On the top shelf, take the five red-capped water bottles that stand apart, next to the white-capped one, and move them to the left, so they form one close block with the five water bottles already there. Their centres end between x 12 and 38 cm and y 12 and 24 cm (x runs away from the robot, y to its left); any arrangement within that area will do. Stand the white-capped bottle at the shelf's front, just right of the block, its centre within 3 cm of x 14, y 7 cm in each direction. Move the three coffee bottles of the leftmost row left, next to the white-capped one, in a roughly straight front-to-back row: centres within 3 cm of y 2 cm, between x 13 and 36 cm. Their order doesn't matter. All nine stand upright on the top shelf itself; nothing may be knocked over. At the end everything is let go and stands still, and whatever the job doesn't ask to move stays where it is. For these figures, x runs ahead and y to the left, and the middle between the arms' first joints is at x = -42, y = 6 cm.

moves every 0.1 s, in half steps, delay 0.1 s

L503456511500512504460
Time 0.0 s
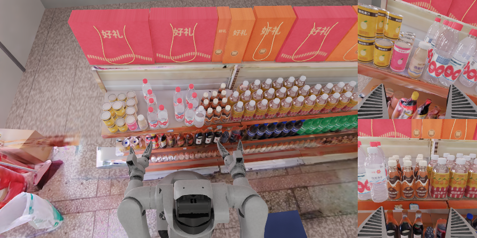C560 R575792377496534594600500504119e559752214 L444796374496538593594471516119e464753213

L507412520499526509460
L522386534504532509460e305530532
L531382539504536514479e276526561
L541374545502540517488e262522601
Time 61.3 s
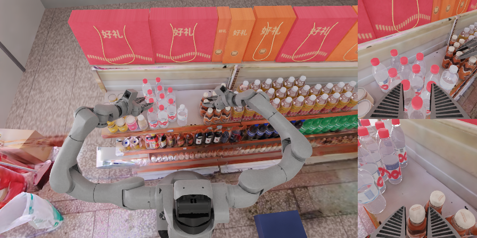C560 R544781440445571543562500578036e629732335 L459743416543564564583500444052e386710297

R501502503500500500487
R502502501500500500488
R500500500500500500488
R500486500
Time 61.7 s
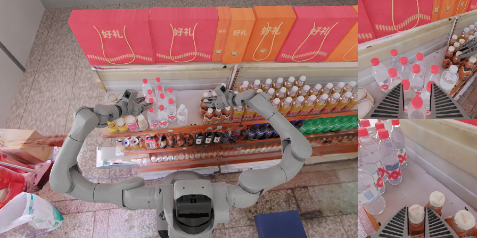C560 R543781440444571544562500578031e629732335 L459743416543564564583500444052e386710297

R500472500
R497474501e495500509
R495480501e494506506
R496496500
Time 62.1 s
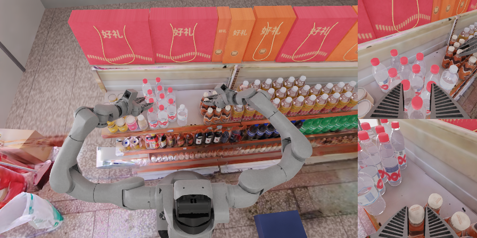C560 R544778440445571544562500578031e628731335 L459743416543564564583500444052e386710297

R498498499
R497492501
R497492501
R497494501
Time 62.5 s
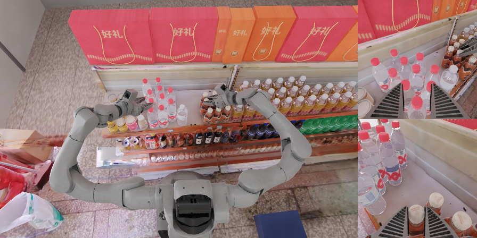C560 R544778440445571544562500578031e628732335 L459743416543564564583500444052e386710297

R497496501
hold
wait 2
R484500500500508500490
R469500501500516500490
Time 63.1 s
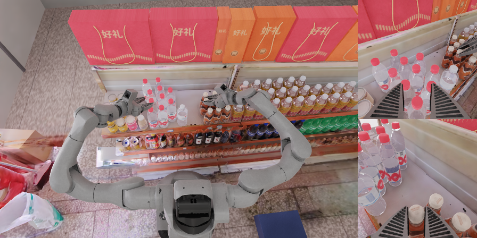C560 R544778441445571545563500577031e627732336 L459743416543564564583500444052e386710297

R446504501499518502490
R438506507497518501490
R435506515497516501490
R437504524499516502490
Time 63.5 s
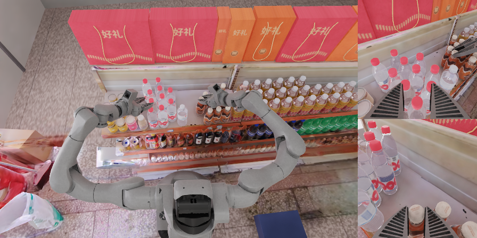C560 R533778444453571553575499567031e622735342 L459743416543564564583500444052e386710297

R460502513499508502490
R463500511499508502490
R465500516499512502490
R459500515499510502490
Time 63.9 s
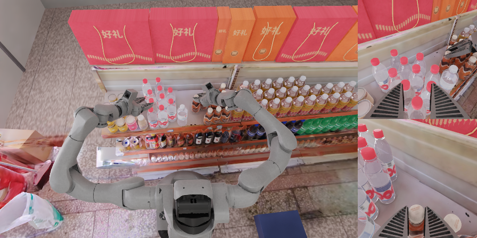C560 R527778448458571557580499560031e616737347 L459743416543564564583500444052e386710297

R472500509e484490516
R476504505e492488509
R481500509
R480504507
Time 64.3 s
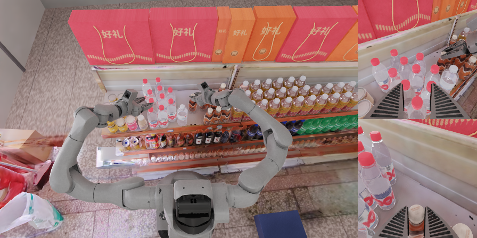C560 R523779450459571558581499558031e612737350 L459743416543564564583500444052e386710297

R485506505
R494508503
R498510503
R501514503
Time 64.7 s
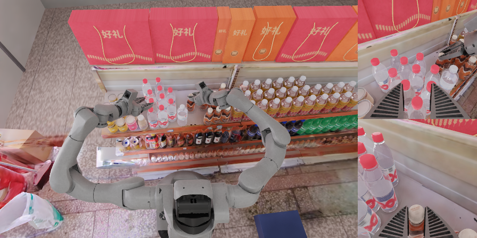C560 R521779451459571557581500558031e611737351 L459743416543564564583500444052e386710297

R500518500
R500516500
R500510500500502500516
R502506501500502500516
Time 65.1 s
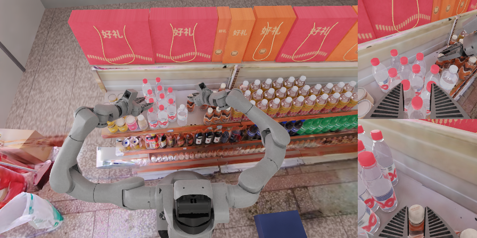C560 R520781451459570558581500558034e611738351 L459743416543564564583500444052e386710297

R503508499498500499512
R501508498
R502508497
R501504498
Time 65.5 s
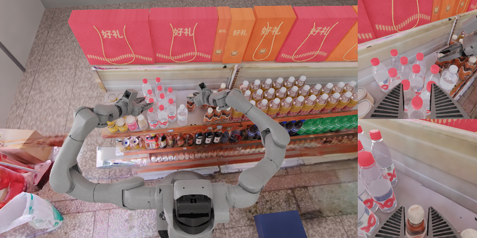C560 R520782451459571557581500558045e611738351 L459743416543564564583500444052e386710297

R501504498
hold
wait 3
R500470500500500500505
R500438500500500500505
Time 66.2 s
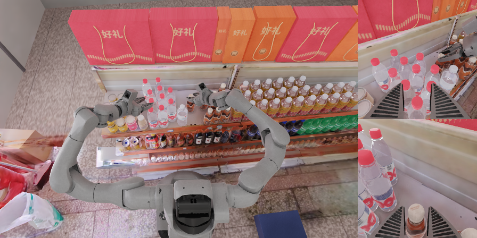C560 R521781451459571557581500558047e611737351 L459743416543564564583500444052e386710297

R509432489501490503507
R518440481502482501505
R547468472503482499500
R557484462503484499500
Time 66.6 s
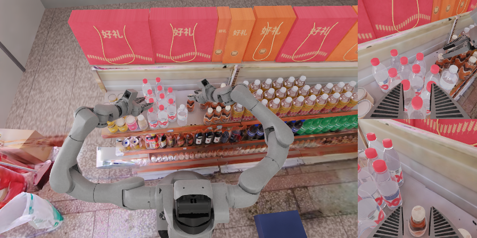C560 R522771447453571553575501566052e614732350 L459743416543564564583500444052e386710297

R559498463501488498500
R558502460500488500500e556484447
R560502457500486500500e557482438
R559496467503488499500
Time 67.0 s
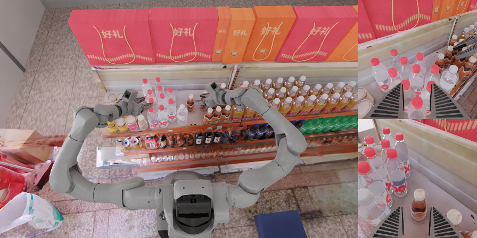C560 R534771436447571545566501575052e625729340 L459743416543564564583500444052e386710297

R554496467503488499500
R553502461502486501500
R551504465502488501500
R533506480
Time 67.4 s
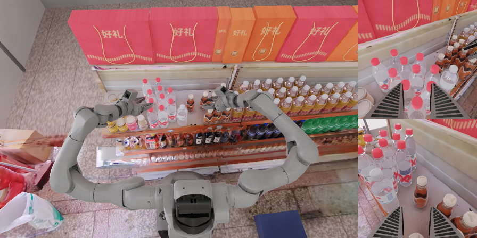C560 R542771429443571541559501581052e632727331 L459743416543564564583500444052e386710297

R526506483501496498500
R526506480501492498500
R526504483502494501500
R520504486502496501500
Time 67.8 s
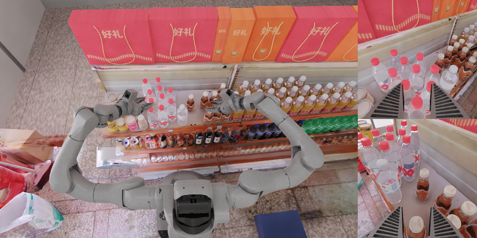C560 R548771425441571539555500584052e635727325 L459743416543564564583500444052e386710297

R518506490500496500500e505510487
R514504492e502510492
R513514489498498499500
R514508492
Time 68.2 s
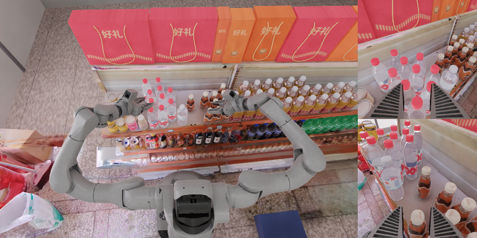C560 R550772422440571537553501585052e637727321 L459743416543564564583500444052e386710297

R509498496503496499500
R509498496
R508498498
R506500501
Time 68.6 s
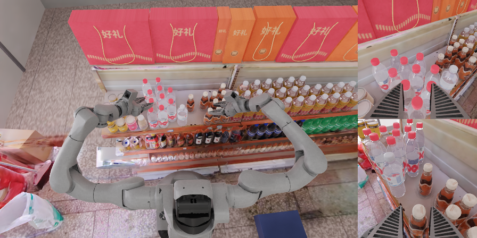C560 R552772420439571536551501586052e637727320 L459743416543564564583500444053e386710297

hold
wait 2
R491516511503498499493
R481530517500498500493
R479532516
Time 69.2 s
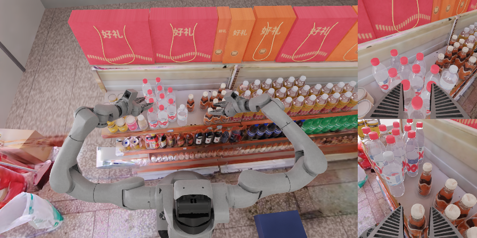C560 R552774421439571536551500586048e637728320 L459743416543564564583500444053e386710297

R486528512500500500495
R490528508500500500495
R494528506
R497518505
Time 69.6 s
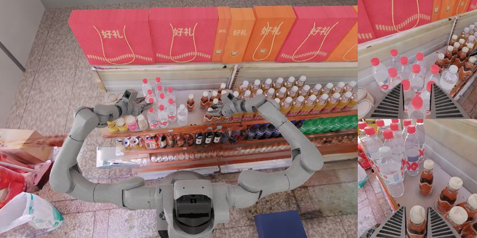C560 R549780423439571535550501586041e636730322 L459743416543564564583500444053e386710297

R498510503503502499477
R500504504503502499477e497512501
R498502499500500500487e496512502
R499512495497500501488
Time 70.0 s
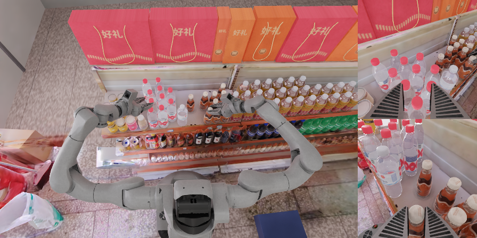C560 R549780424439570537551499586031e636732322 L459743416543564564583500444053e386710297

R499506497497500501488
R501488498
R499472497
R497474501
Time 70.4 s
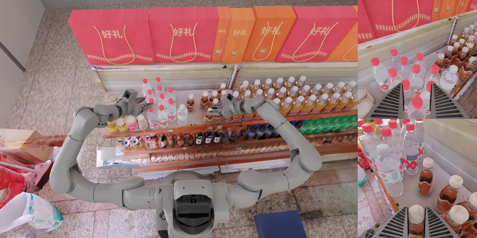C560 R549781424439571535551501586031e635732322 L459743416543564564583500444053e386710297

R495482504
R496488502
R496488502
R496488502
R496490502
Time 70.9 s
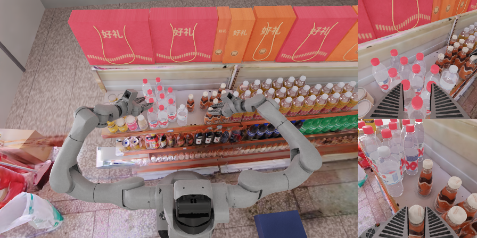C560 R549779424439571535551500586031e635731323 L459743416543564564583500444053e386710297

R497496498
hold
hold
R484500504500512500490
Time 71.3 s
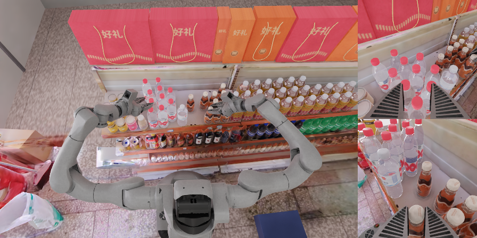C560 R549778424439571536551500586031e635732323 L459743416543564564583500444053e386710297

R469500510500524500490
R450504515501526498490
R438506519501526498490
R454504510500514500490
